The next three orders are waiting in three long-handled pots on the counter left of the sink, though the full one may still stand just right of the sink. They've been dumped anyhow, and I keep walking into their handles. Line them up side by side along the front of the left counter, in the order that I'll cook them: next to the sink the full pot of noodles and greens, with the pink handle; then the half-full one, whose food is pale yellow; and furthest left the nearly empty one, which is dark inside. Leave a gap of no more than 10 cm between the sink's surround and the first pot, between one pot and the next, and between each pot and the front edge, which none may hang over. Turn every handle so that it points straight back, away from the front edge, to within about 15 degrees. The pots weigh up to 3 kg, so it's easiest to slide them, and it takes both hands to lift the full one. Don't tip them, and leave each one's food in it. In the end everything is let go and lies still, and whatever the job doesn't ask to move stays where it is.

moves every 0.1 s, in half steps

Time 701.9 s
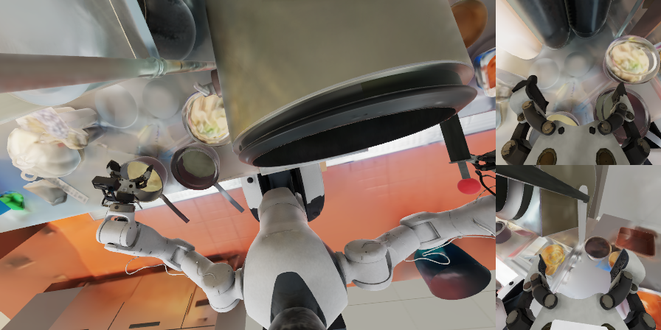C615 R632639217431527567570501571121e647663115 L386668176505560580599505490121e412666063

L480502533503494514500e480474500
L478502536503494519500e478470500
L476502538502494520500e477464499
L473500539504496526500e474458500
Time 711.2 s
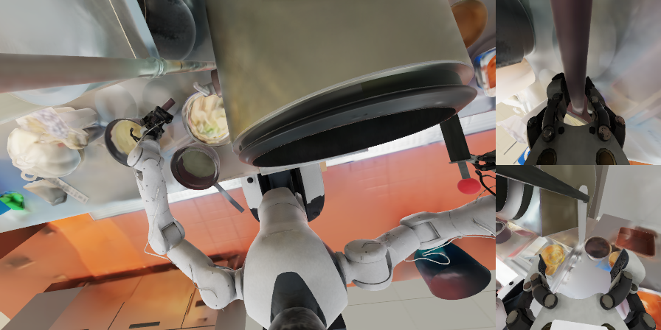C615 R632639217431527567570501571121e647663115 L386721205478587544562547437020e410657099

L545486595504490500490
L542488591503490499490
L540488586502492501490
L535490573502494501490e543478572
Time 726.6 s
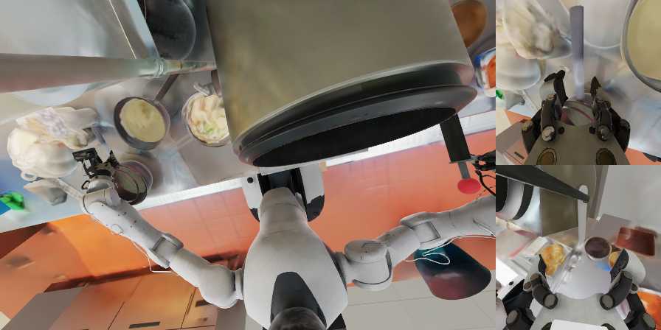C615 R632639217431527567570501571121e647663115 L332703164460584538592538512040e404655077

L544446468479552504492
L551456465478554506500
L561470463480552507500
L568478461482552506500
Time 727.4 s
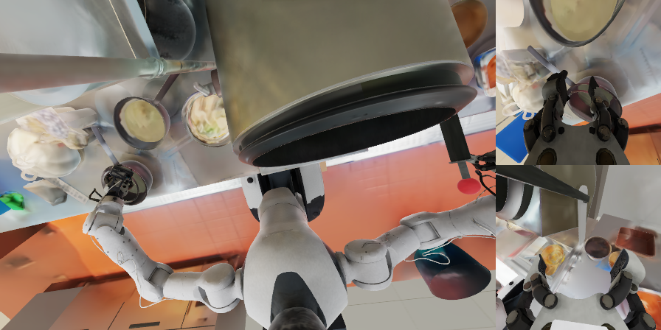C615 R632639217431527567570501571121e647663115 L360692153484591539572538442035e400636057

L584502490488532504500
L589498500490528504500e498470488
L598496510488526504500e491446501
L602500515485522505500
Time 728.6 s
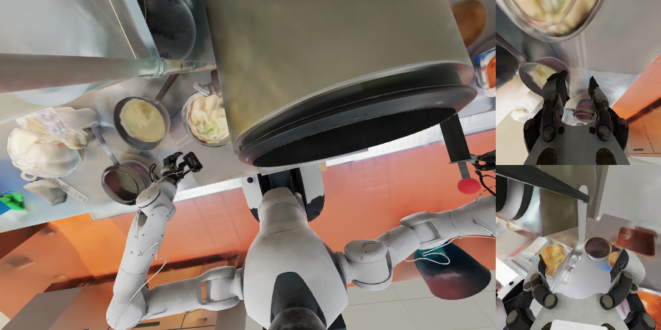C615 R632639217431527567570501571121e647663115 L421691169495598518538519409035e403597089

L594504544485512500500
L596504545486512498500
L594502546486510498500
L592502545486508498500
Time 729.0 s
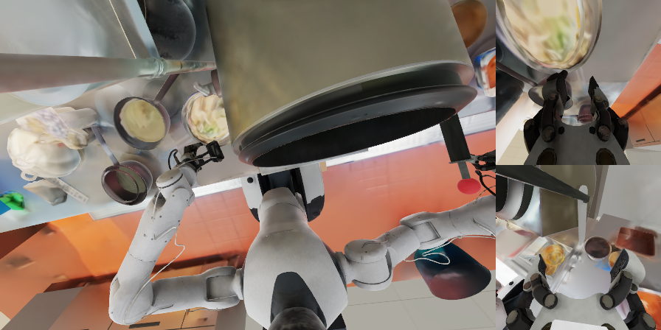C615 R632639217431527567570501571121e647663115 L441691178498600508532508406035e413591109

L581502540487506499500e551504580
L570504534487504499500e545512564
L551504523492502499500
L536504517496502498500
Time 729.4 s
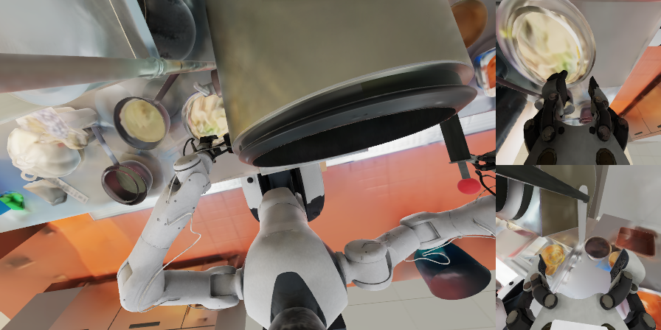C615 R632639217431527567570501571121e647663115 L453691184500600501530501405035e421592121

L516502509
L506502502
hold
hold
L506530485
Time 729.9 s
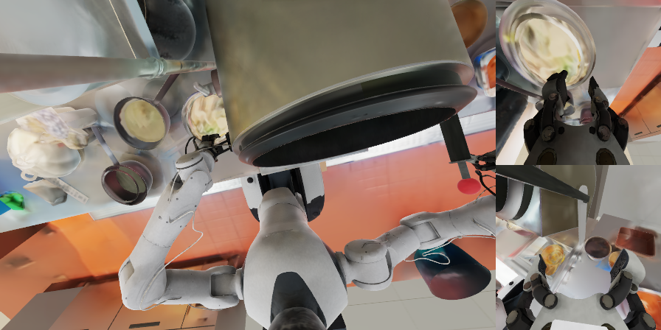C615 R632639217431527567570501571121e647663115 L455692184500600501530501405035e422593122

L510558470
L514582456496502500500
L511590459
L508574471
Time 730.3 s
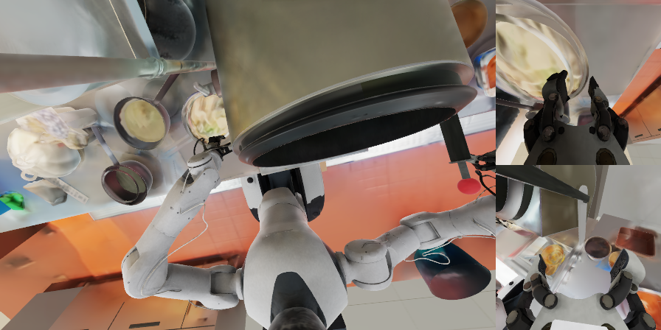C615 R632639217431527567570501571121e647663115 L457705179500600501530501405035e421597124

L505552483498504499500
L502538496
L498534499
L499528502500500500489
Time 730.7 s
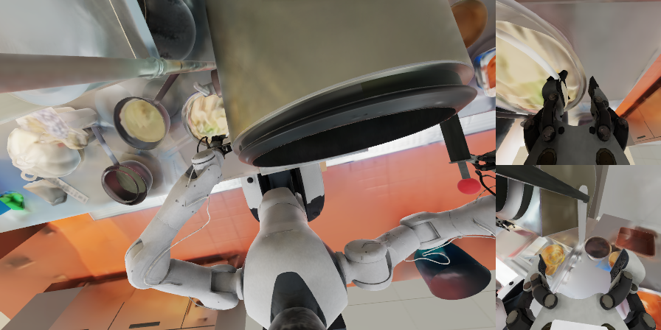C615 R632639217431527567570501571121e647663115 L457714177500600500529500404033e421602126

L499524502500500500489e497524507
L499520502499500502494e498520506
L498516504
L498512504
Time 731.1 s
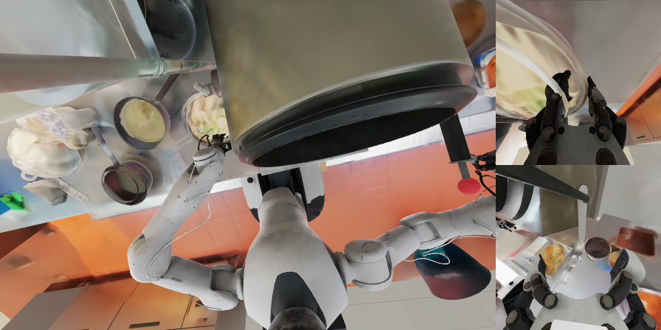C615 R632639217431527567570501571121e647663115 L457718177500600500529500404025e421606127

L501512503
L501512503
L499512502
L499508502500500500475
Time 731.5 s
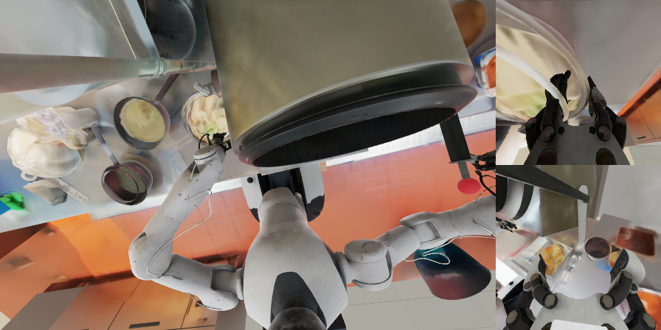C615 R632639217431527567570501571121e647663115 L457720178500600500529500404025e422607128

L499504502500500500475
L500502500500500500488
L501502498500500500494
L501502498500500500494
L503502499500500500494
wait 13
L501500498
L501498498
L500498489500498500494
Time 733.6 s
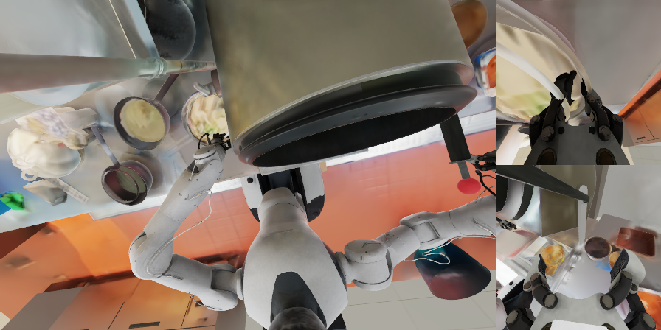C615 R632639217431527567570501571121e647663115 L457720178499600501530501405007e421607128

L497498481498496499494
L492498466498494499494
L487498458498490499494
L486498446498486499494
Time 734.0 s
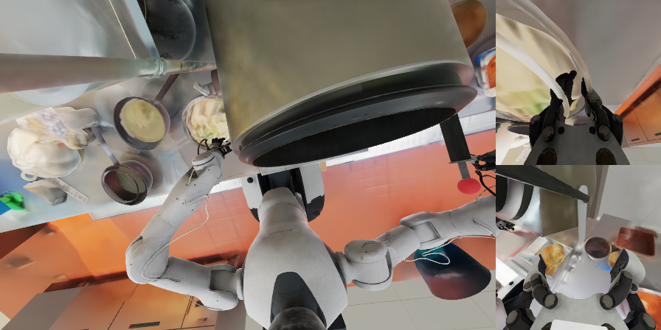C615 R632639217431527567570501571121e647663115 L455720172500600501535501406008e418606124

L484498439497482501494
L487500434497480501493
L487500432497478501493
L491500429496478498494
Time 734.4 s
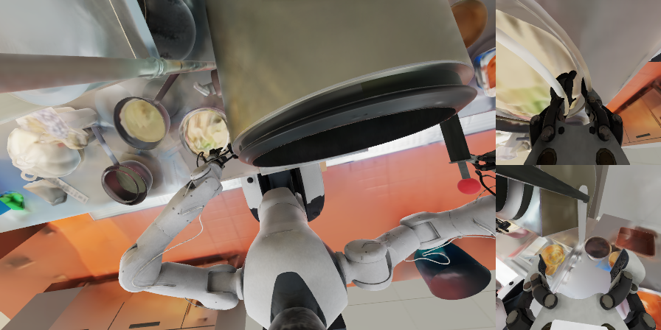C615 R632639217431527567570501571121e647663115 L454719163500600502547502412008e413604118

L493502428496478498493e465510453
L494502430496478500493e467512454
L497502429496476500493
L501504429496476498494
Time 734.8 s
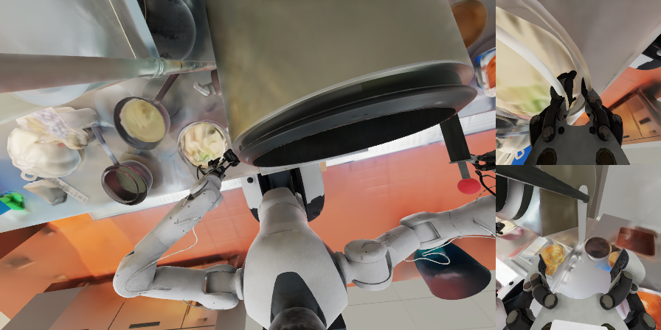C615 R632639217431527567570501571121e647663115 L453719150500600503563502422008e406606108

L502504427496474500494
L503504430494472500494
L505504431494472500494
L500500500500500500494
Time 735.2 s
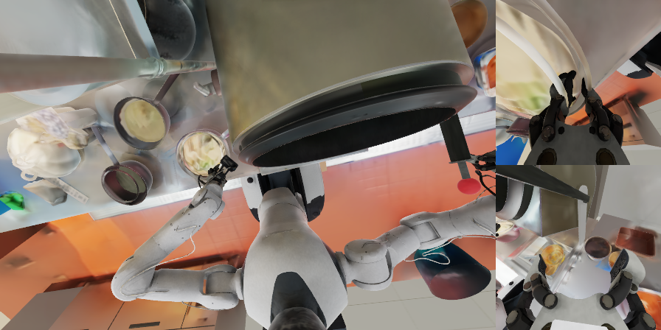C615 R632639217431527567570501571121e647663115 L454719142500600503572502431008e404607103

L500500500500500500492
L491500522507488505494
L493500512504494502494
L494500508502498501494
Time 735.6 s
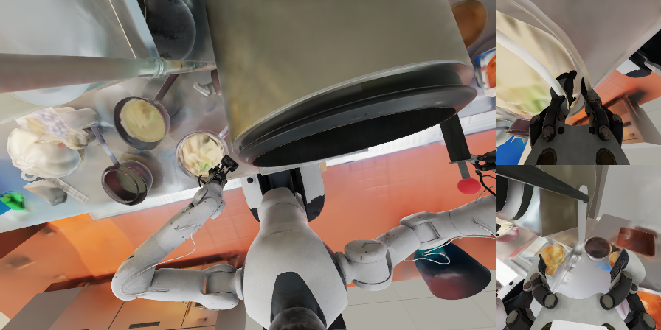C615 R632639217431527567570501571121e647663115 L454719143499600504573503432007e404607104

L495500507
L495500507
L495496507498498499494
L495494507492498499494
L496494498494496500494
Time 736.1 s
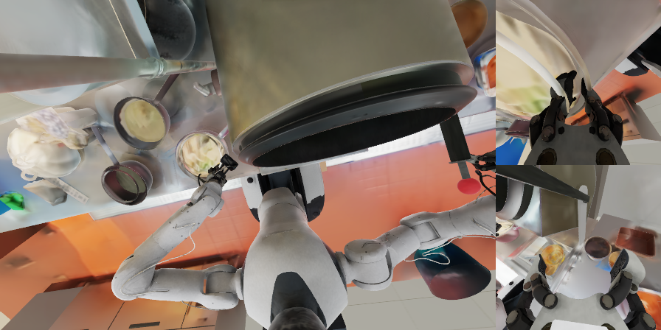C615 R632639217431527567570501571121e647663115 L453719143500600501574500433008e404607104

L500498489499494502494
L504498476500488500494
L509498463498486499494
L516498457498480499493
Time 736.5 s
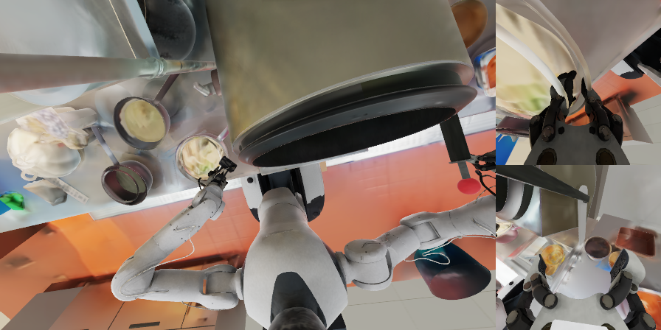C615 R632639217431527567570501571121e647663115 L453719140499600502579502439008e403608102

L520498458498474499493
L521498470497472497493
L521498481497472497493
L523498497498472499493
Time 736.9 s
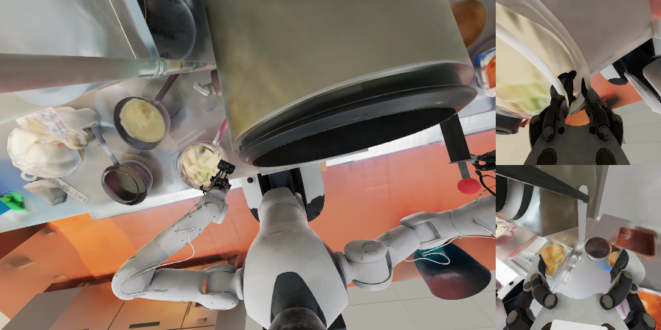C615 R632639217431527567570501571121e647663115 L457718135499600501591502459008e402610100

L524498506498472499493
L528498516499472497493e505524519
L529498525499472497493e505524524
L532498533499472497493
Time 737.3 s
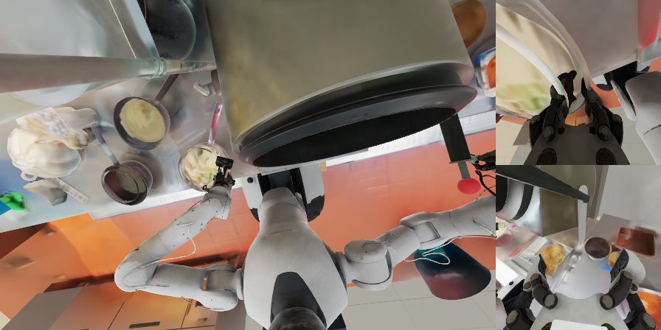C615 R632639217431527567570501571121e647663115 L461718140498600500598502480008e403614105

L536498539499472497493
L537498546501472498494
L539498551501472498493
L541498558501474498494
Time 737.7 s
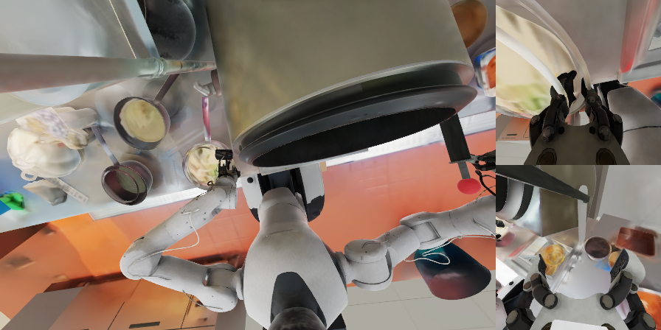C615 R632639217431527567570501571121e647663115 L467718149498600499600502503007e407618113

L541498558502476496494
L530498538502486496494
L526498532501488498494e530472538
L527498535501486498494e538460544
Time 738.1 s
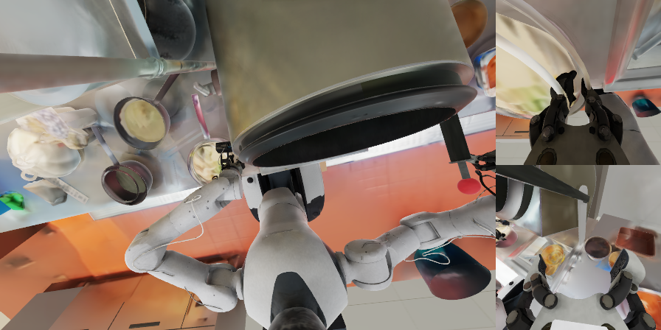C615 R632639217431527567570501571121e647663115 L471718156499600498599501517007e411619120

L524496536503490499494
L500500500500500500494
L500500500500500500494
L498500495
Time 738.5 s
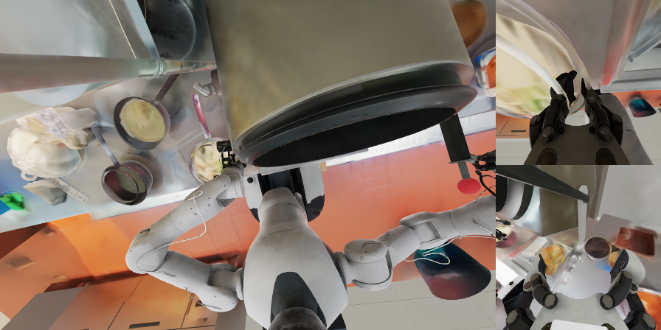C615 R632639217431527567570501571121e647663115 L472718157499600498598501519007e414616122

hold
hold
Le497508497
Le513474510
Le526448520
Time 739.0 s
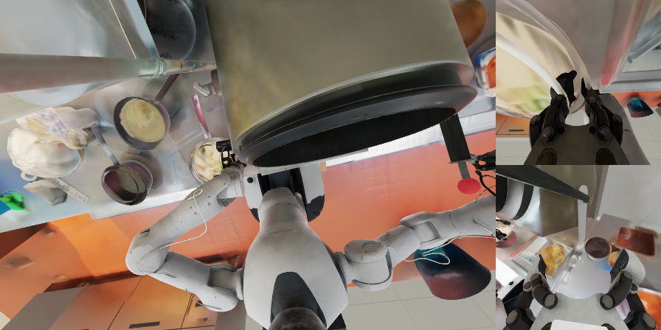C615 R632639217431527567570501571121e647663115 L473718157499600498598501521007e415613123

Le535438521
Le539440521
hold
hold
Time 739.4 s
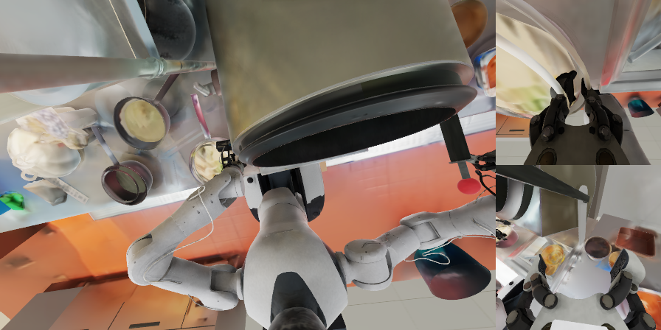C615 R632639217431527567570501571121e647663115 L473718157499600498598501520007e421604127

hold
hold
hold
L501500507500496500494
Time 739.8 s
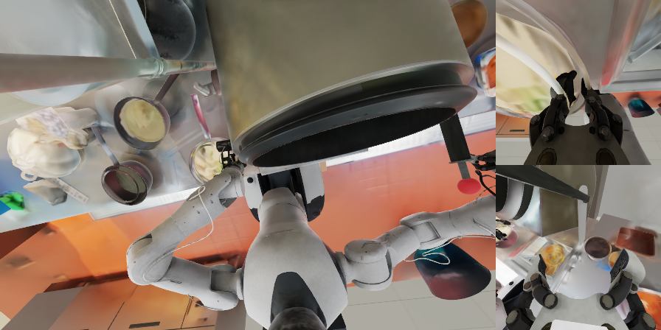C615 R632639217431527567570501571121e647663115 L473718157499600498598501520007e421605126

L506500511500494500494
L511500520503490499494
L517500527503486499494e531482519
L521500528503486497494e540474523
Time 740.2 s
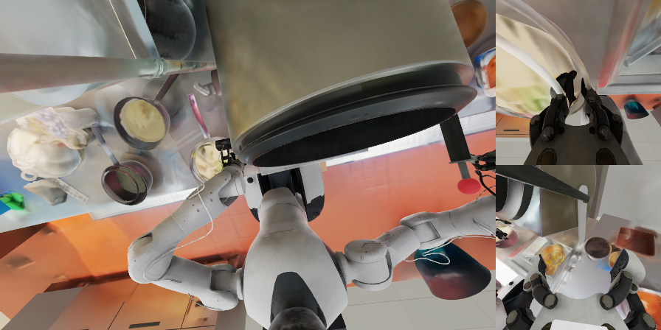C615 R632639217431527567570501571121e647663115 L473718160499600498596501527007e421605127

L500500500500500500494
L500500500500500500494
L489502485497492503493
L493500495
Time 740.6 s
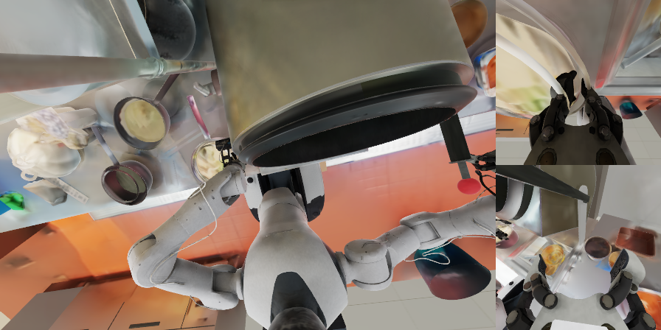C615 R632639217431527567570501571121e647663115 L474718160500600498596501529007e425601129

L493500495
L495500496e483516493
L495500496e483516493
L497502497
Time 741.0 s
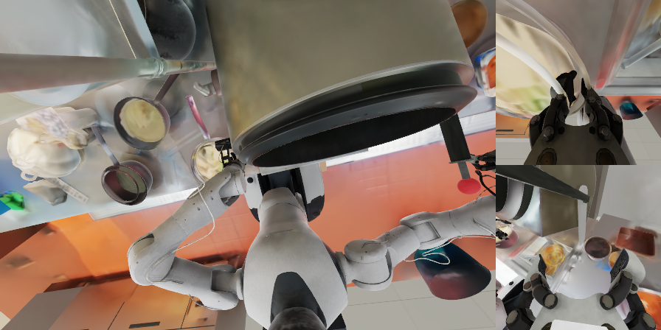C615 R632639217431527567570501571121e647663115 L474718160499600499596501529007e423603128

L498502495
L497500497
L497500497
L497500497
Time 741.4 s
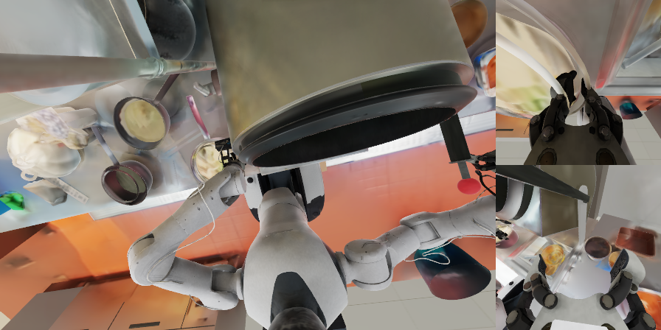C615 R632639217431527567570501571121e647663115 L474718160500600498596501529007e423603128

hold
hold
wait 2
L500500500500500500528
L500500500500500500528
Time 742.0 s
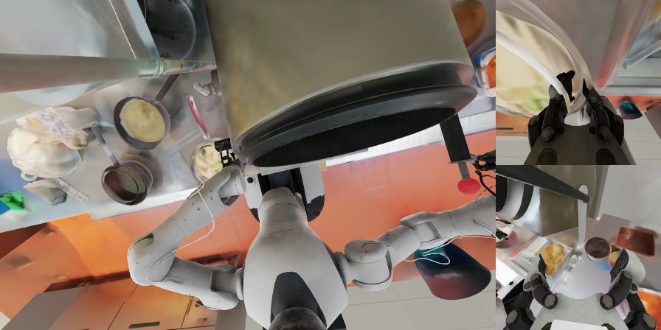C615 R632639217431527567570501571121e647663115 L473718159499600497595502530021e423603128

L502500501501500498521
L504500502501500498505
hold
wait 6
L500480500
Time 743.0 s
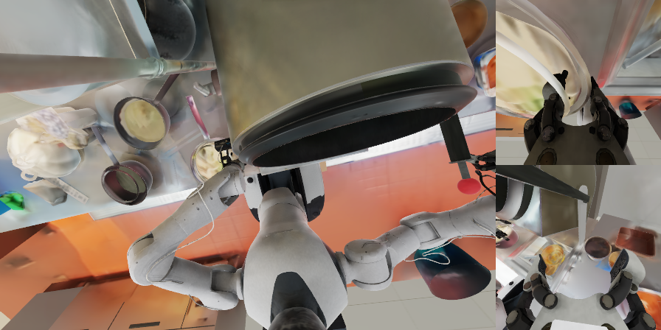C615 R632639217431527567570501571121e647663115 L473718159500600497595501530034e423602127

L500460500
L498426506502502501500e516426478
L495404507e525402467
L467398517510516506540
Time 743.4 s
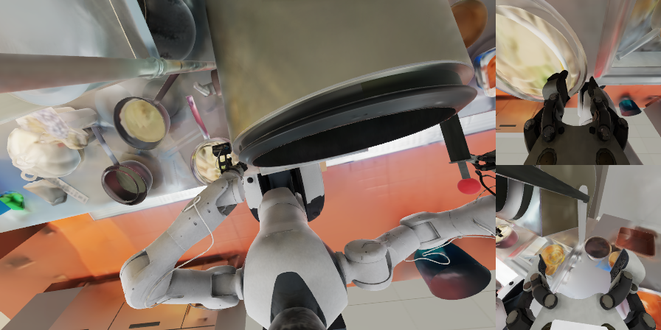C615 R632639217431527567570501571121e647663115 L474706159500600497596501529034e425592124

L445402523514528508540
L419420527515528511540
L402436533515528511525e499442430
L395454539512526512513e498460443
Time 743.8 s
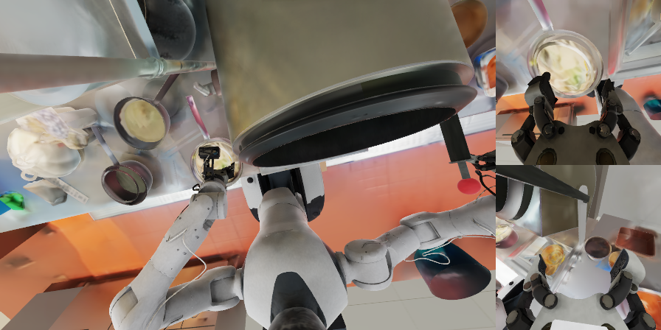C615 R632639217431527567570501571121e647663115 L458689165494599508600505504088e424577110

L389464547514526514500
L394480556514526514500
L398490562512524514500
L404498568510526513500
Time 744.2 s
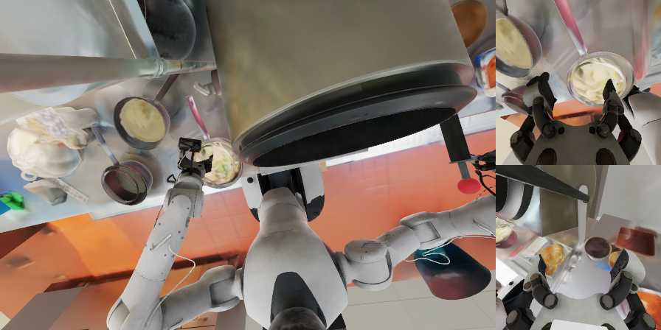C615 R632639217431527567570501571121e647663115 L440685175489598518598514485090e423575105

L405506573509526515500
L410514575510526517500
L414518577510526517500
L417522578508526518500
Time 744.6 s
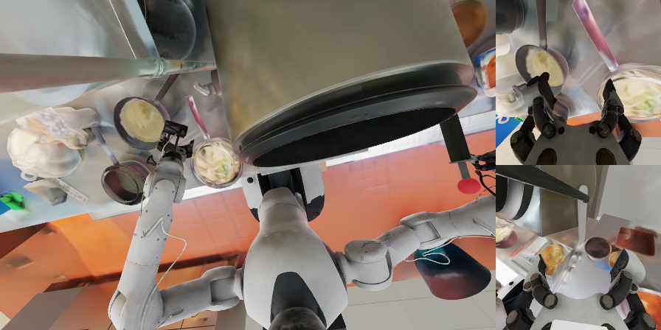C615 R632639217431527567570501571121e647663115 L422687191483594529590526466090e423579111

L417522580508524518500
L419524579508524518500
L417524578507524520500
L428522568505522519500
